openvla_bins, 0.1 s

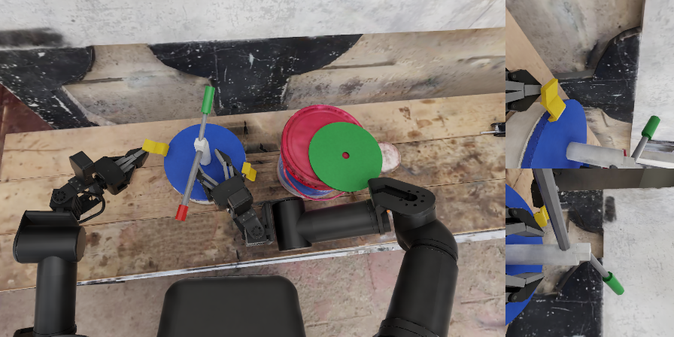R -109 -21 766, -54 -81 24, 84 -49 22, 49. L -288 -38 821, 64 -58 51, 73 65 -18, 0. Camera 865, 5 -33 -94

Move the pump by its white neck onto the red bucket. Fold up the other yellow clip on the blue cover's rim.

146 143 126 123 129 132 79 135 136 116 132 137 134 56
